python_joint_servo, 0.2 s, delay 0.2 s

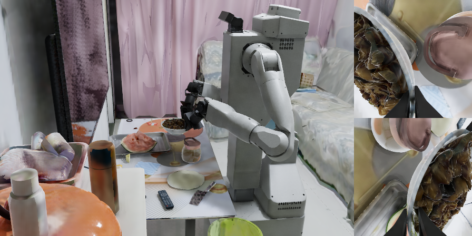R joints 18 -24 13 138 59 28 73, 348 -75 192, 37 56 -74, 40 62 67, 13. L joints 0 52 -35 -138 -52 -1 59, 351 63 186, 36 -53 -77, -40 66 -64, 6. Camera 617 1789 887, -11 -93 -34, -99 12 0
right.servo_j([0.308, -0.413, 0.224, 2.406, 1.023, 0.481, 1.279])
right.gripper.move(0.013)
left.servo_j([-0.005, 0.901, -0.611, -2.401, -0.902, -0.013, 1.025])
left.gripper.move(0.006)

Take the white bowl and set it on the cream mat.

right.servo_j([0.318, -0.431, 0.189, 2.447, 0.984, 0.472, 1.324])
right.gripper.move(0.012)
left.servo_j([-0.018, 0.909, -0.604, -2.403, -0.903, -0.021, 0.989])
left.gripper.move(0.000)
